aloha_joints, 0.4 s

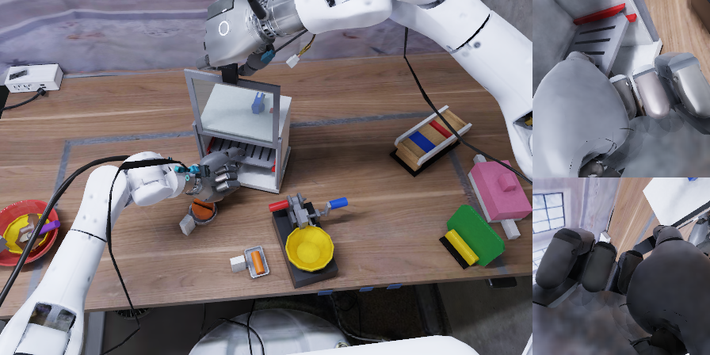R joints 20 -39 -57 -98 -33 43 42, 577 41 392, 53 1 -85, -24 -96 -16, 25, tips -31 -140 247, -30 -175 249, -8 -135 152, 11 -139 143, 32 -146 135. L joints 33 29 26 -88 -108 49 47, 602 34 93, 49 -87 -6, -6 3 -100, 20, tips -20 152 238, -19 178 238, 0 141 147, 18 145 139, 35 150 128. Camera 36 32 885, 53 -5 -84, -10 -100 0
[0.579, 0.505, 0.455, -1.533, -1.880, 0.857, 0.820, 0.21, -0.020, 0.152, 0.238, -0.019, 0.178, 0.238, 0.000, 0.141, 0.147, 0.018, 0.145, 0.139, 0.035, 0.150, 0.128, 0.357, -0.686, -0.989, -1.710, -0.579, 0.758, 0.739, 0.26, -0.031, -0.140, 0.247, -0.030, -0.175, 0.249, -0.008, -0.135, 0.152, 0.011, -0.139, 0.143, 0.032, -0.146, 0.135]

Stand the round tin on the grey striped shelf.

[0.603, 0.533, 0.435, -1.560, -1.897, 0.867, 0.818, 0.26, -0.020, 0.152, 0.238, -0.019, 0.178, 0.238, 0.000, 0.141, 0.147, 0.018, 0.145, 0.139, 0.035, 0.150, 0.128, 0.355, -0.687, -0.985, -1.713, -0.582, 0.753, 0.735, 0.00, -0.031, -0.140, 0.247, -0.030, -0.175, 0.249, -0.009, -0.135, 0.152, 0.011, -0.139, 0.143, 0.032, -0.146, 0.135]
